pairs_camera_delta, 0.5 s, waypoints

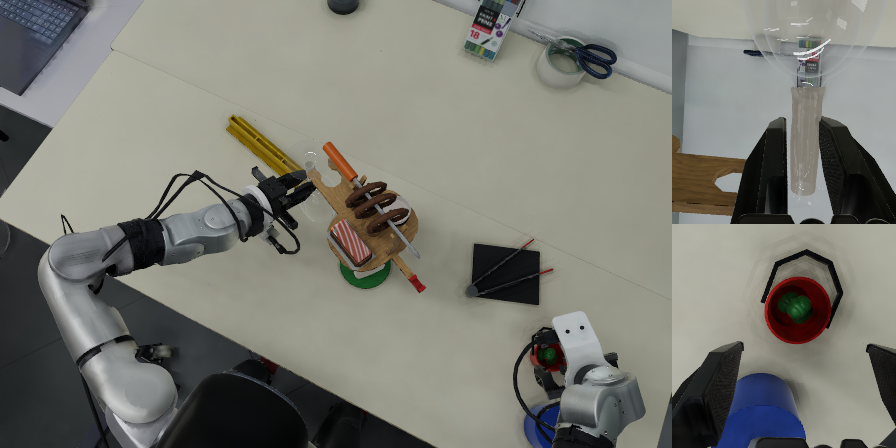R 345 216 829, 7 4 100, 96 -26 -6, 73. L -42 -70 861, 74 -45 50, -65 -66 37, 16. Camera 940, 0 -32 -95

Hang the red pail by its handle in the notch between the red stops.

R: position x=+2 y=-10 z=+10 rotation rx=+7.5 ry=-2.1 rz=+12.1 grip=+1 | L: position x=+2 y=-23 z=+0 rotation rx=+5.0 ry=-3.0 rz=-0.7 grip=-16
